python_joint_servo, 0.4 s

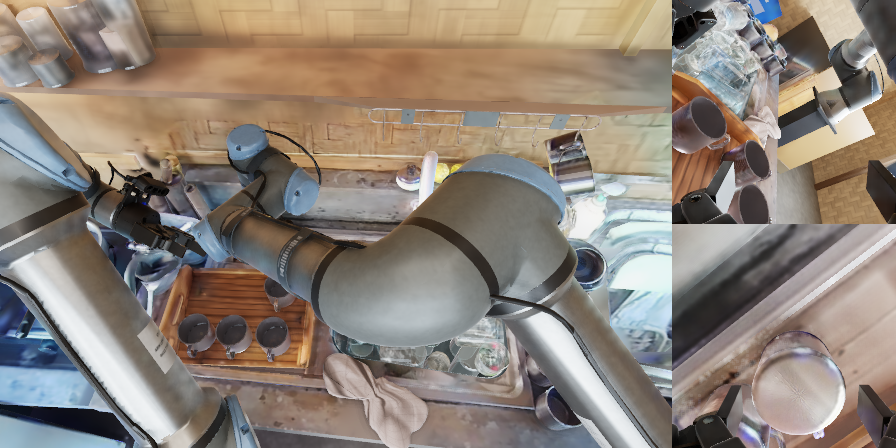R joints -38 -146 -64 -61 90 88, 589 246 62, 0 0 -100, -59 -80 0, 79. L joints -48 -131 -89 -127 62 113, 446 354 200, -33 -92 -20, -53 1 85, 88. Camera 70 1 870, 57 10 -82, 11 -99 -5
right.servo_j([-0.658, -2.548, -1.110, -1.058, 1.572, 1.533])
right.gripper.move(0.079)
left.servo_j([-0.845, -2.283, -1.561, -2.214, 1.085, 1.977])
left.gripper.move(0.088)

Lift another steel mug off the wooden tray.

right.servo_j([-0.658, -2.556, -1.111, -1.049, 1.572, 1.524])
left.gripper.move(0.087)
